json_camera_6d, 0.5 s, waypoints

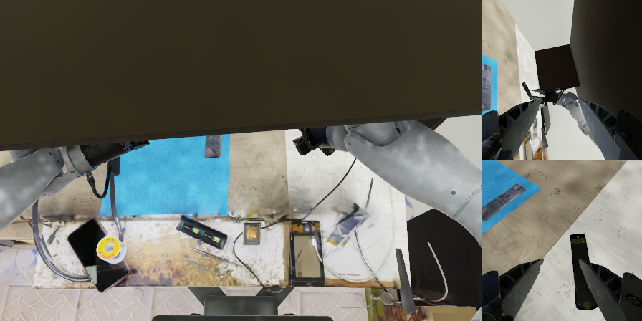R 159 -63 879, -32 -4 95, 79 -56 24, 56. L -152 -73 695, 92 -37 11, 4 -19 -98, 61. Camera 837, 0 -38 -93
{"right": {"position": [0.159, -0.063, 0.879], "rotation": [-0.526, -0.825, -0.207, 0.789, -0.564, 0.243], "gripper": 0.056}, "left": {"position": [-0.152, -0.073, 0.695], "rotation": [-0.385, -0.909, 0.160, 0.045, -0.192, -0.980], "gripper": 0.061}}

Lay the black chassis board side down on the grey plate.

{"right": {"position": [0.206, -0.062, 0.898], "rotation": [-0.580, -0.785, -0.218, 0.743, -0.620, 0.254], "gripper": 0.052}, "left": {"position": [-0.152, -0.073, 0.695], "rotation": [-0.385, -0.909, 0.161, 0.045, -0.192, -0.980], "gripper": 0.062}}
